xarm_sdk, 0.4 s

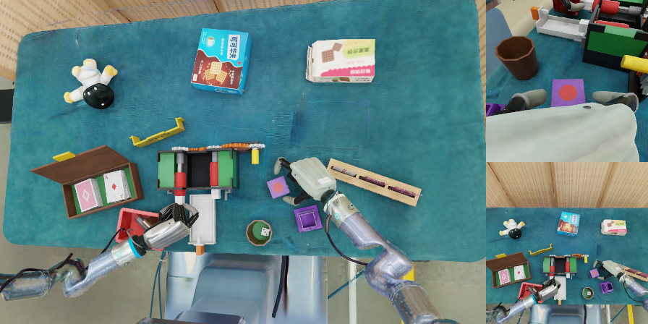R 366 -196 64, -28 78 -56, 94 34 0, 61, tips -8 91 125, -19 147 141, -25 92 89, -46 87 89, -60 89 72. L 312 85 59, 53 1 -85, 0 -100 -1, 18, tips 23 95 109, 48 124 131, 43 85 81, 56 87 66, 71 88 55. Camera 342 -253 906, 10 19 -98, 1 -98 -19
right.set_servo_cartesian([366.1, -195.9, 63.9, 179.9, -55.8, 110.3])
right.set_gripper_position(511)
right.move_thumb(-7.9, 91.1, 124.9)
right.move_index(-19.1, 147.3, 140.6)
right.move_middle(-25.0, 91.5, 89.2)
right.move_ring(-45.7, 87.1, 88.7)
right.move_little(-59.6, 88.8, 71.6)
left.set_servo_cartesian([312.0, 84.8, 59.0, -179.4, -31.9, -0.1])
left.set_gripper_position(152)
left.move_thumb(23.2, 95.4, 108.7)
left.move_index(47.9, 123.8, 131.4)
left.move_middle(43.3, 85.2, 81.3)
left.move_ring(55.8, 87.1, 66.1)
left.move_little(71.4, 87.6, 55.4)

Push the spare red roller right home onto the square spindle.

right.set_servo_cartesian([366.1, -195.7, 63.9, 179.9, -55.7, 110.2])
right.set_gripper_position(564)
right.move_thumb(-7.8, 91.3, 124.6)
right.move_index(-19.2, 146.4, 140.7)
right.move_middle(-25.0, 91.5, 89.1)
left.set_servo_cartesian([324.3, 85.3, 58.8, -179.2, -32.0, -0.2])
left.set_gripper_position(0)
left.move_thumb(23.3, 95.3, 109.1)
